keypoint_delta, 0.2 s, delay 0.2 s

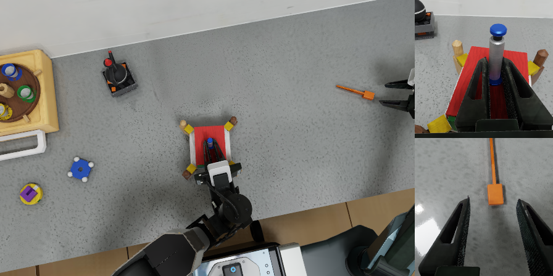R 474 838 293, -67 69 28, 39 0 92, 44. L 7 769 143, -23 16 96, 97 -2 24, 12. Camera 902, 0 98 21, 100 0 0

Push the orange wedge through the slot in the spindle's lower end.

R507507501503500503500501495 L500500500489500497511500503
